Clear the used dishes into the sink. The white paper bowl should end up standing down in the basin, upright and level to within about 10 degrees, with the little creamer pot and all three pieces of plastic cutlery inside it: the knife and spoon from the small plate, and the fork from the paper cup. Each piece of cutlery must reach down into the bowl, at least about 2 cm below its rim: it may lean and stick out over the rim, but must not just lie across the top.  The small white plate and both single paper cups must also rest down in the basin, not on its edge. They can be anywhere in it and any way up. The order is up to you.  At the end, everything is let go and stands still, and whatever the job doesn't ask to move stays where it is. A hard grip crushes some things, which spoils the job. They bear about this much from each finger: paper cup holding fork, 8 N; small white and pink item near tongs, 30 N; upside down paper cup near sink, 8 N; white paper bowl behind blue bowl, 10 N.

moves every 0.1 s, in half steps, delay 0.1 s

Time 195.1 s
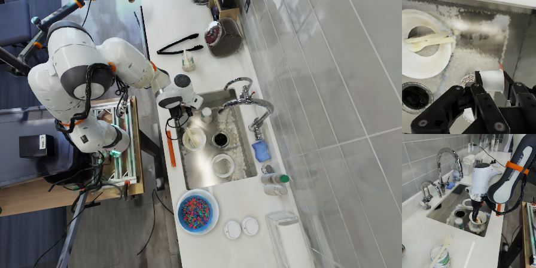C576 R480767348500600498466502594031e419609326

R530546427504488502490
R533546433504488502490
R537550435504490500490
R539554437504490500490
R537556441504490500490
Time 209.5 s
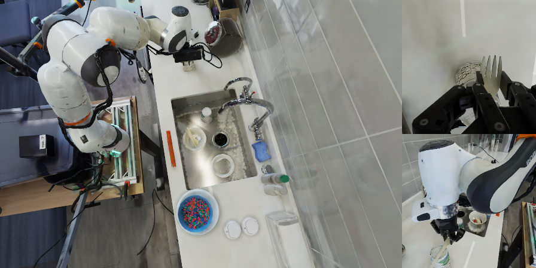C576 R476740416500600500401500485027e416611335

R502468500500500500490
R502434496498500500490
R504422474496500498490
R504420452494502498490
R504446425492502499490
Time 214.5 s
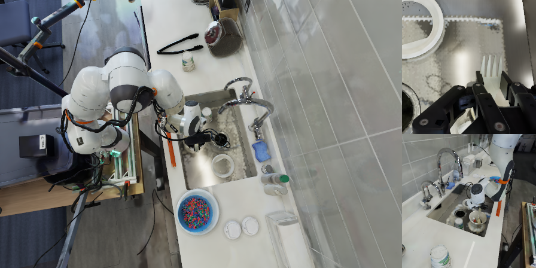C576 R492790297507585448402498483027e443630326

R499528512506502496490
R497522512508502495490
R499518512508500497490e506510502
R497514510506500498490
R497514510506500498490
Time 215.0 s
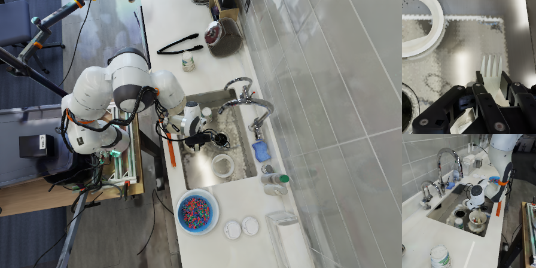C576 R492792298507585448402498482027e444631327

R495514510506502498490
R497512510506502498490
R498508506
R500504502
hold
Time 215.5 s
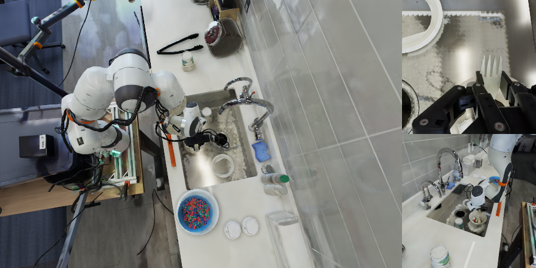C576 R491794299508586450401499483027e444632327

hold
hold
hold
R500498502500500500514
R500498500500500500511
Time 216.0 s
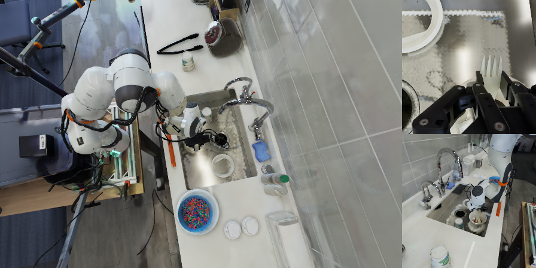C576 R492794299508587451401500483027e444632327

R498498500500500500511
R498498500
R497458512
R496416522502504500500
R490386547506514498500
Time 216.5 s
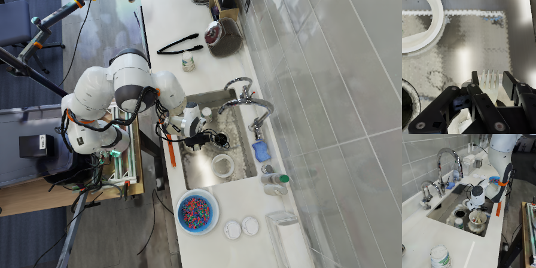C576 R493792300509587451401501483038e442630326

R477368564508524497500
R465370587510530499500
R456380600512532501500
R453402594512530501500
R452418584510528503500
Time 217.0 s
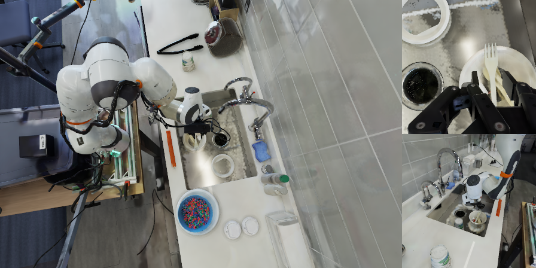C576 R493773318507590457400508501038e432617324

R455432572508526503500
R457440572508526503500
R460442573508526503500
R460444575506526504500
R462442577506526502500
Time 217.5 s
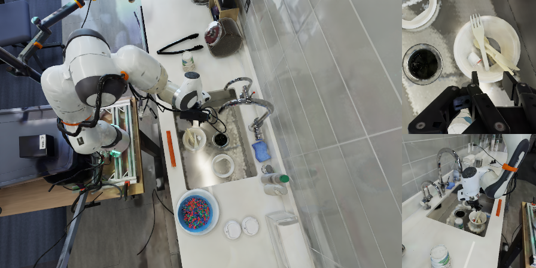C576 R490764334502593463402509516038e424611324

R466442579506526502500
R470442579506526502500
R470444581508526501500
R470444581508526501500
R470446579508526503500
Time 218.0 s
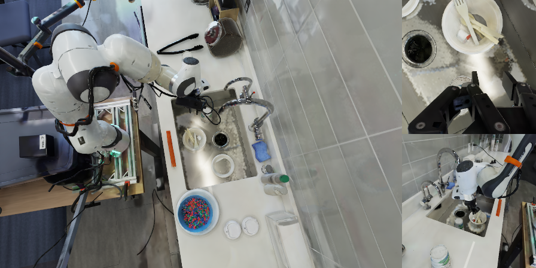C576 R487757350501595470405510531038e419608325

R470446581506526504500
R470446583506526504500
R470448583506526504500
R468448583508526503500
R468448583508526503500
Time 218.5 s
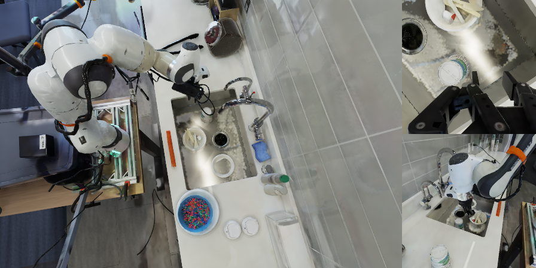C576 R486749367499597476411511545038e415607327

R468448581508526503500
R468448583508526503500
R468450583508526503500
R468450583508526505500
R468452583508526505500
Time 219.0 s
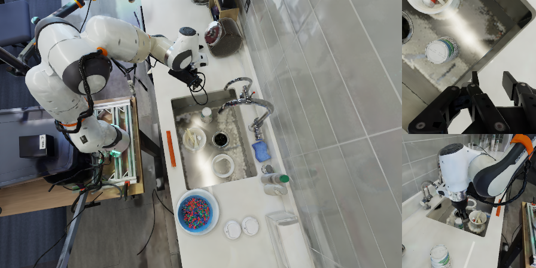C576 R484742383499599483420510559038e413607329

R469452585508526505500
R469454585508524505500
R467458587508524505500
R467460589508524505500
R469464587506524506500
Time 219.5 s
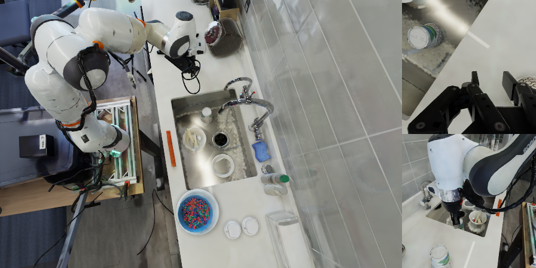C576 R481734400501600490430508571038e411607332

R471470591506524506500
R473476592507524508500
R473482588507524508500
R477488566505518510500
R478492556505514510500
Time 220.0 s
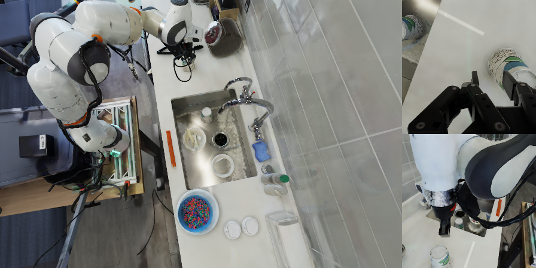C576 R479729415503600495440505580038e411608335

R480494548503512510500
R480496546503512510500
R479496542503510508500
R477496536501508510500
R478496532501508510500
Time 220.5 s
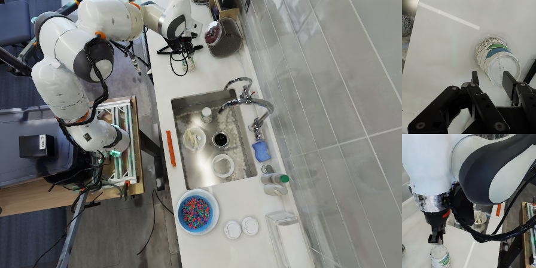C576 R479728423503600499447503584038e412610338

R480498528501506510500
R480498524501506510500
R480498524501506510500
R480498522501504510500
R479498518501504510500
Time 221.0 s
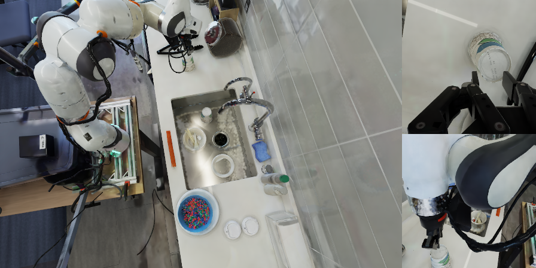C576 R479728427504600500450502586038e412611339

R479498512499502510500
R481498508499502510500
R480500506499500510500
R480500506499500510500
R480500506499500510500
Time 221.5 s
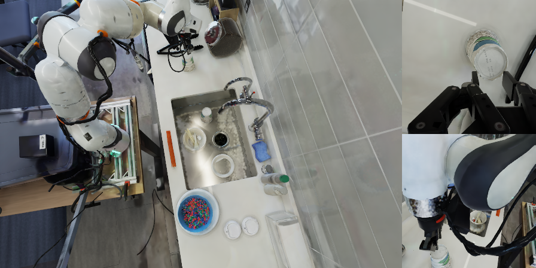C576 R478728428503600500451501587038e413611340

R484498503499500508500
R490498503498498506500
R496500500
hold
hold
